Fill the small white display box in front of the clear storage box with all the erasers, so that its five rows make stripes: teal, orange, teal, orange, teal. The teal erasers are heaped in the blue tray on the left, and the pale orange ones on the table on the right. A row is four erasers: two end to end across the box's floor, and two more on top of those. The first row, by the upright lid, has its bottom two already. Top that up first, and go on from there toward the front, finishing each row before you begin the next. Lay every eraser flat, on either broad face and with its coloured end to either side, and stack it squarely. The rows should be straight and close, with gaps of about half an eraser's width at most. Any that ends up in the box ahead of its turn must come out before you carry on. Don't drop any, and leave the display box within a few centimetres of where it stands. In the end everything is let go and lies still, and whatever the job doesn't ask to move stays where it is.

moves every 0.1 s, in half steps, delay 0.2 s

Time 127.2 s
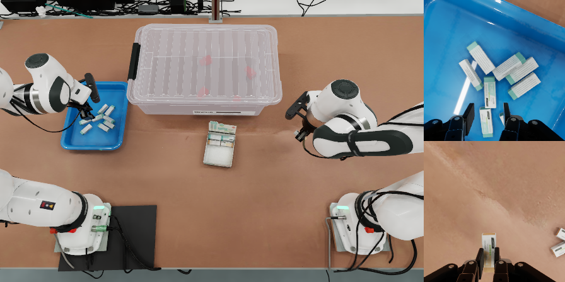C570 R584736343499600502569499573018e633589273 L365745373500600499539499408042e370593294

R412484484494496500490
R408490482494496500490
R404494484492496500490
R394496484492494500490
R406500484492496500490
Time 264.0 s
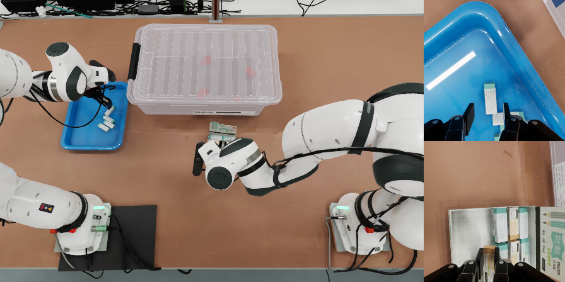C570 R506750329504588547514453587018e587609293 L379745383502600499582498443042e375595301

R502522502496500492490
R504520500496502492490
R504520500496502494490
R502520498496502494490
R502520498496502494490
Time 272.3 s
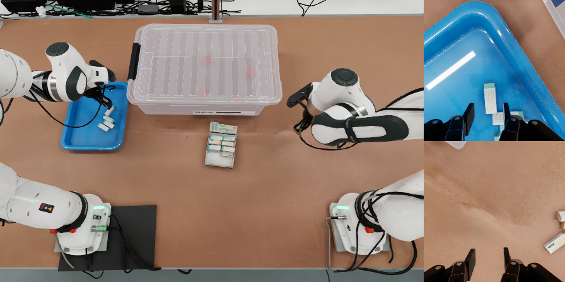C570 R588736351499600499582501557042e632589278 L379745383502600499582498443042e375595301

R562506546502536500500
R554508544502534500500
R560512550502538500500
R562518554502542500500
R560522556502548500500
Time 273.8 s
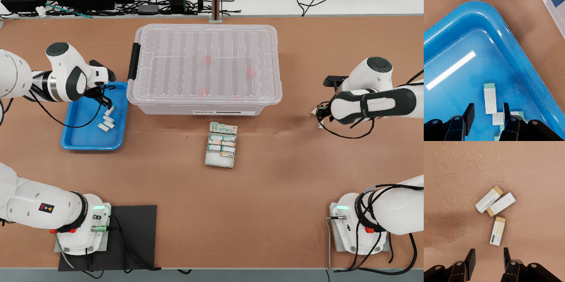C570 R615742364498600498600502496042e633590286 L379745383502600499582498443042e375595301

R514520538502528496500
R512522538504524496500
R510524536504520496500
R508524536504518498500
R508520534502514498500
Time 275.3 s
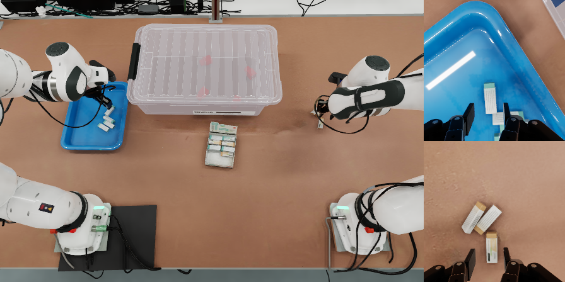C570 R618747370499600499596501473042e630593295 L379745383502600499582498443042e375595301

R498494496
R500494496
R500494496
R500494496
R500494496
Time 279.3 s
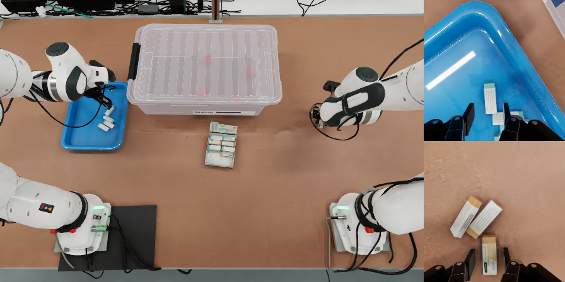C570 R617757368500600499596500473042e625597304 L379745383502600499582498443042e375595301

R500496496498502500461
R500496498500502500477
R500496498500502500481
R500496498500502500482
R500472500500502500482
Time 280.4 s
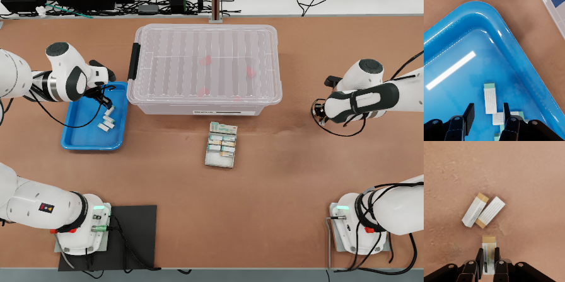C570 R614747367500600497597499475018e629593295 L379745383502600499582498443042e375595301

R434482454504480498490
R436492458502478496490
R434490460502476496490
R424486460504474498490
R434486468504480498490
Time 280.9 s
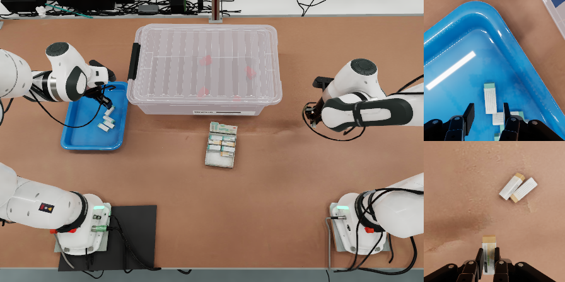C570 R599738359499600499599501488018e633590282 L379745383502600499582498443042e375595301

R432484466504480498490
R428484462504478498490
R420484460504476498490
R432486466504480498490
R428488468502480500490
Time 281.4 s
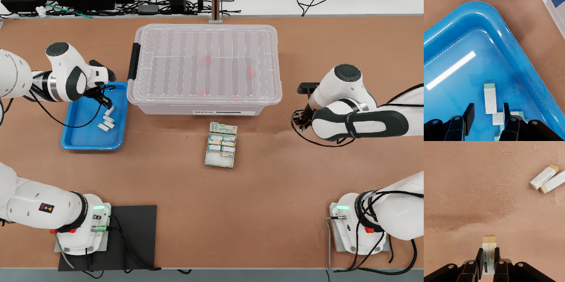C570 R586735352499600499600501502018e632589278 L379745383502600499582498443042e375595301

R422488470502478500490
R410486470502476500490
R420490476500480500490
R416492476500480500490
R412498476500480500490
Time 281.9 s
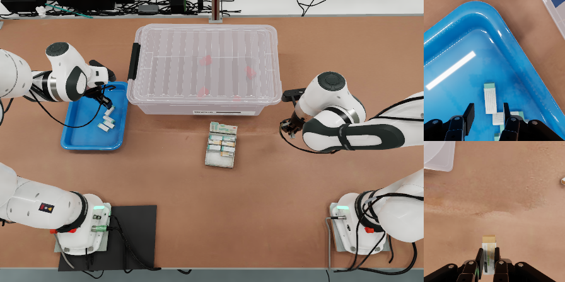C570 R573733346499600501599500517018e631589276 L379745383502600499582498443042e375595301

R400502474500478500490
R412508480498482500490
R408514480496480500490
R402520482496480498490
R392524482496476498490
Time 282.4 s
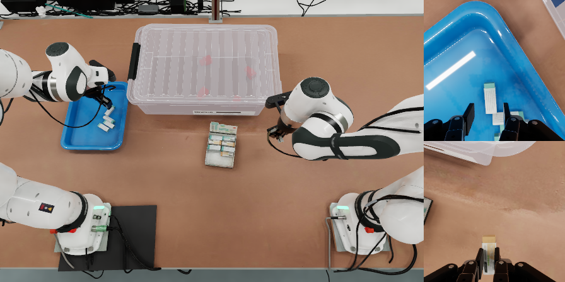C570 R560729340499600502595500530018e628589276 L379745383502600499582498443042e375595301

R406524484496478498490
R402528486498478498490
R402530488498476498490
R392532488500472496490
R408532492500476496490
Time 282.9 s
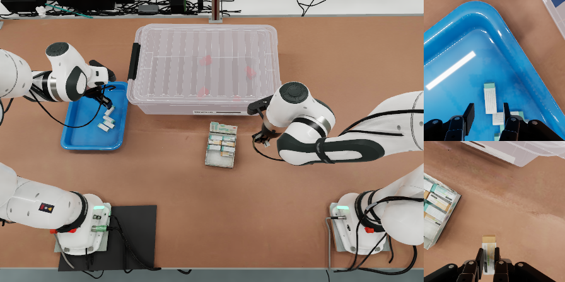C570 R546729336498600502591501541018e622590279 L379745383502600499582498443042e375595301

R406534494506470494490
R402536496512466494490
R420534498512472494490
R410536492512472494490
R402540490514470494490
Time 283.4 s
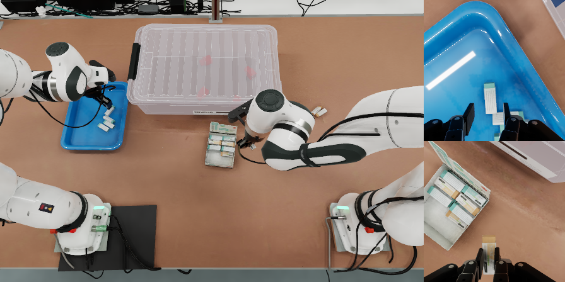C570 R531730333500600505583497556018e615593284 L379745383502600499582498443042e375595301

R412538494514474494490
R406542490516470492490
R404546490518466490490
R404546490520460488490
R404550490520458486490
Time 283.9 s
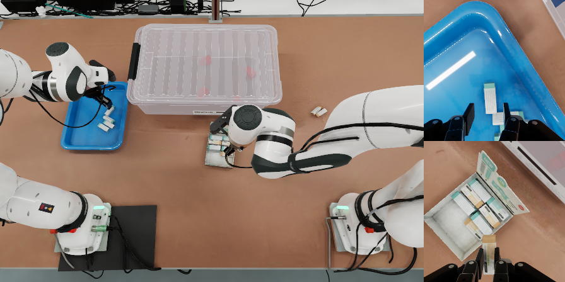C570 R519732332501599515571488569018e607596288 L379745383502600499582498443042e375595301

R414552492520458484490
R422552496520460484490
R440548500516472488490
R448548502516472488490
R454546502516472486490
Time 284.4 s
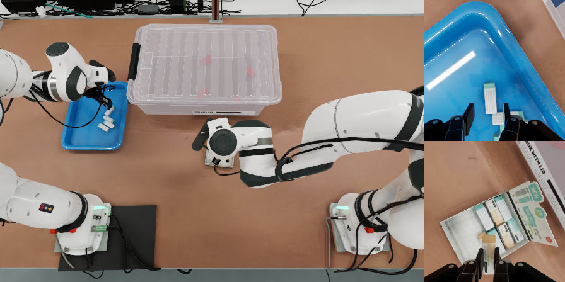C570 R507735329504596529550473582018e598601290 L379745383502600499582498443042e375595301

R460544500514474488490
R462546498514474488490
R464546498514472486490
R466548500514472486490
R470544498508478488490
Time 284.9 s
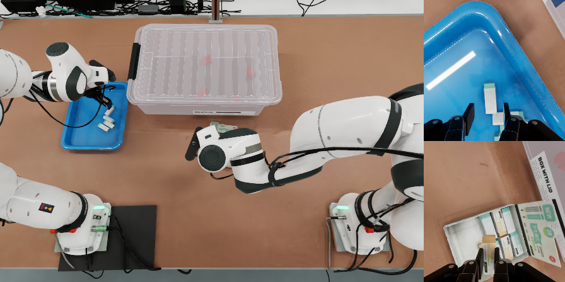C570 R502738330506592538536462585018e592604290 L379745383502600499582498443042e375595301

R472546498506480490490
R476548502506480490490
R478546502506482492490
R480544500504484494490
R480540496502488494490
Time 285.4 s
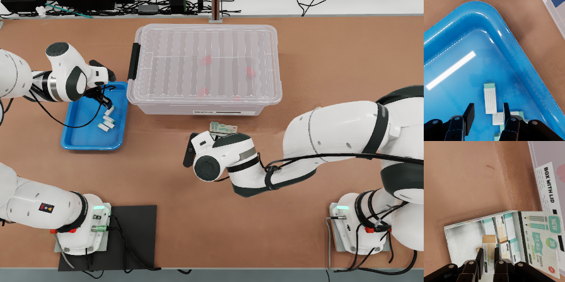C570 R501740330508589544525455586018e589606290 L379745383502600499582498443042e375595301

R480536496500490496490
R480532496500490496490
R482532496500490496490
R484532496500492498490
R488526496
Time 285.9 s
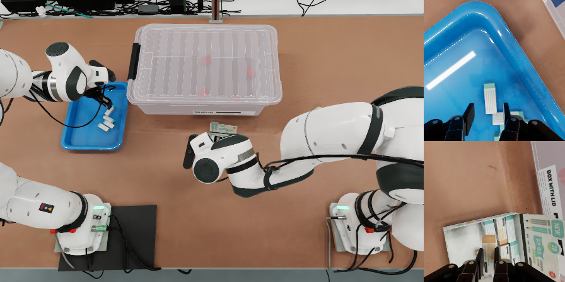C570 R500742330508589545522454586018e587608290 L379745383502600499582498443042e375595301

R490516498
R494504500
R496496500
R500492500
R504492498
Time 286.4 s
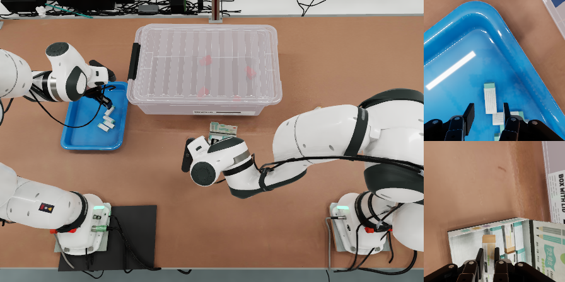C570 R498747330508589546519454587018e584611291 L379745383502600499582498443042e375595301

R506492498
R506492498
R506492498
R506494500
R506494498
R508496498
R508498498
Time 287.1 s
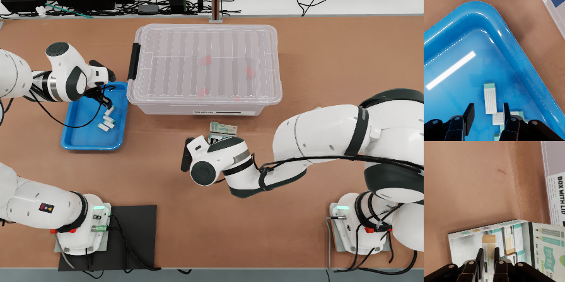C570 R497746330507589546519454587018e584611291 L379745383502600499582498443042e375595301

R508498498
R506500498
R504500500
hold
hold
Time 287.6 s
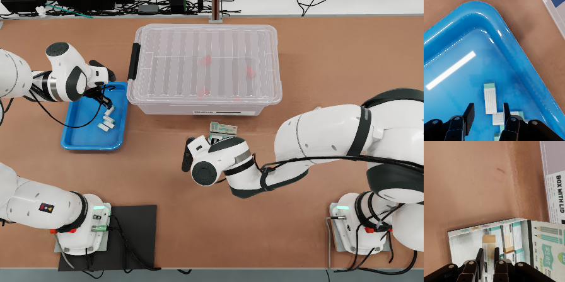C570 R498745330507589546519454587018e584610291 L379745383502600499582498443042e375595301

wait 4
R498506498
R498512498
R498518498
R498524500500498498490
R496526502500496498490
R492530504500494498490
R490534504500492498490
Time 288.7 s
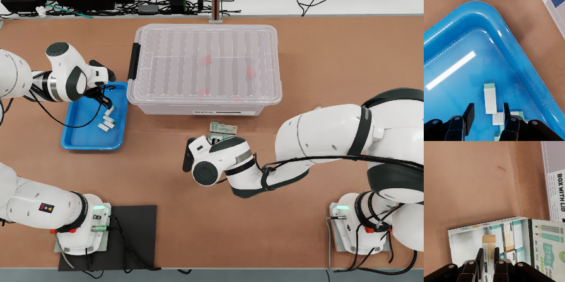C570 R499746330507589546518454587018e584610291 L379745383502600499582498443042e375595301

R488536504500490496490
R488538504500490496490
R488536504498492496490
R488530504498494498490
R488524506
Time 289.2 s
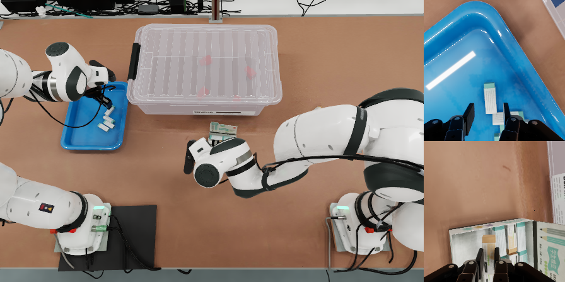C570 R499749329506589546515453587018e584611291 L379745383502600499582498443042e375595301

R486520508
R488518508
R488518506
R488516506
R488512506
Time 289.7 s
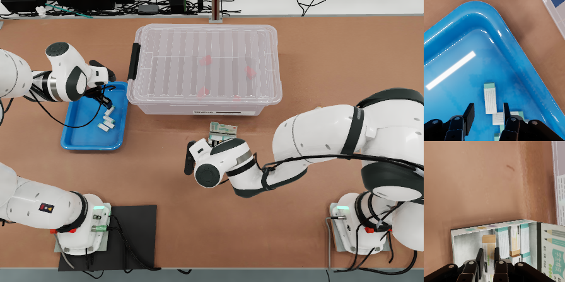C570 R499750329505589546514454588018e583612292 L379745383502600499582498443042e375595301

R490508506
R492502504
R496498500
R500496498
R502496498
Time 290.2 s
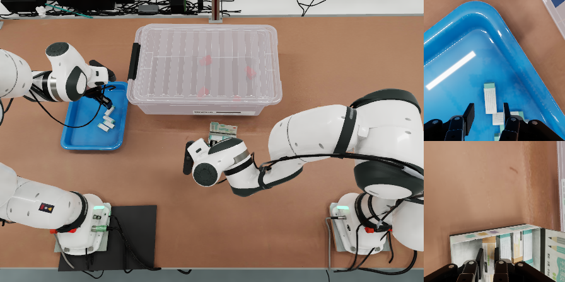C570 R497753330505589545512454588018e581614293 L379745383502600499582498443042e375595301

R502496498
R502496498
R502496498
R502496498
R502496498
R502496498
R502496498
R504496500
R504496500
R504496500
R502498502502502502490
R500502502502504504490
R500504504
R502506506502500502490
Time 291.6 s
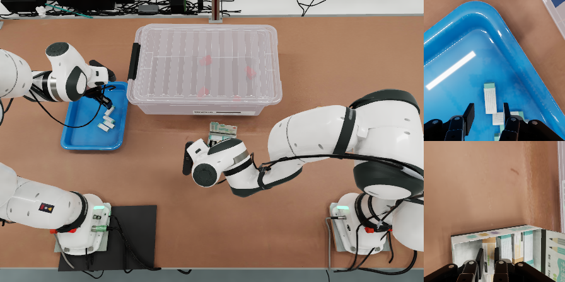C570 R497753330505589545512454588018e581614293 L379745383502600499582498443042e375595301

R502506504
R502506502
R502508500
R502508500
R502508500
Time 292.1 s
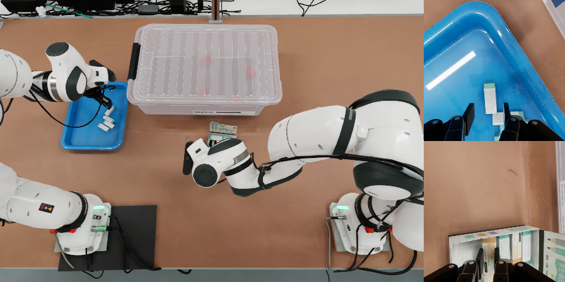C570 R497753331505588547511453588018e581614292 L379745383502600499582498443042e375595301

R502508498
R502506498
R502504498
hold
hold
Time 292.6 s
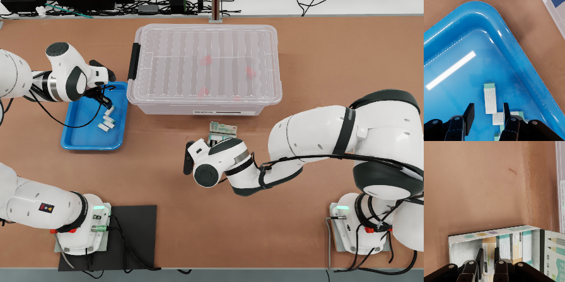C570 R497753331504588547512453588018e581614292 L379745383502600499582498443042e375595301

hold
R498502500500500500514
hold
hold
R498502500500500500495
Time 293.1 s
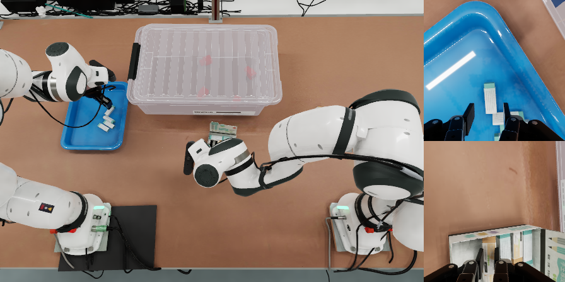C570 R497753331504588546512453588022e581614292 L379745383502600499582498443042e375595301

R498490494500500500490
R498480490500500500491
R504446482
R512412474
R542406472496498498500
